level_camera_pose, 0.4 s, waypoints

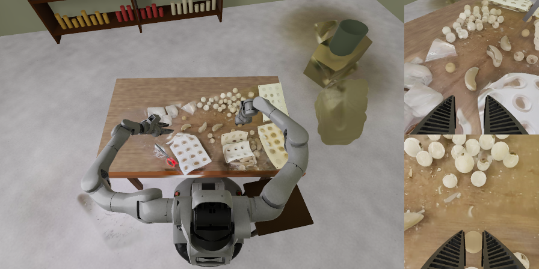R 236 1219 809, -2 95 31, 100 0 5, 27. L -237 1173 750, 55 71 44, 62 1 -78, 48. Camera 1288, -2 86 51, 100 2 0
R559805452498595531600500505027 L441793438555571544562501422048

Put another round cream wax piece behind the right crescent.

R530801465487589544596501527017 L441793438555571545563500422050
